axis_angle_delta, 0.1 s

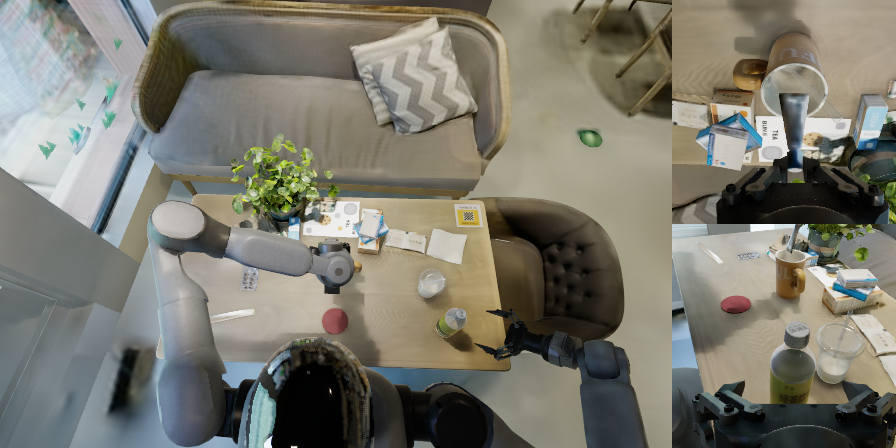R 229 -423 197, 38 70 -61, 90 -43 6, 99. L 466 1 223, 54 -1 -84, 0 100 -1, 16. Camera 12 -33 1296, 44 3 -90, 3 -100 -2

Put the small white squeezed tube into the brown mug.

right position: -0.2 -0.8 -0.5; rotation: 0.58 0.30 -0.76 2.6; gripper: 10.0
left position: 0.4 -0.1 0.1; rotation: 0.37 -0.86 -0.34 1.1; gripper: 0.1
